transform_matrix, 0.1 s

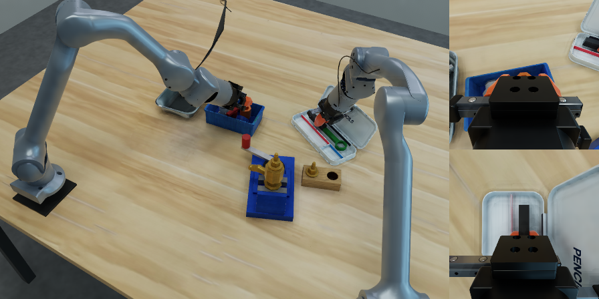R 529 -131 23, 25 32 -91, 81 -58 2, 14. L 447 78 93, 74 -13 -67, -17 -99 0, 40. Camera -380 -279 863, 61 30 -74, 45 -89 0
right matrix: 0.527 0.813 0.248 0.529 0.748 -0.582 0.319 -0.131 0.404 0.018 -0.915 0.023; gripper: 0.014
left matrix: 0.655 -0.172 0.735 0.447 -0.118 -0.985 -0.126 0.078 0.746 -0.004 -0.666 0.093; gripper: 0.040

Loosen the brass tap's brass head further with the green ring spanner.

right matrix: 0.527 0.813 0.248 0.529 0.748 -0.582 0.318 -0.133 0.403 0.018 -0.915 0.018; gripper: 0.027
left matrix: 0.655 -0.174 0.735 0.447 -0.118 -0.985 -0.127 0.078 0.746 -0.004 -0.666 0.093; gripper: 0.041
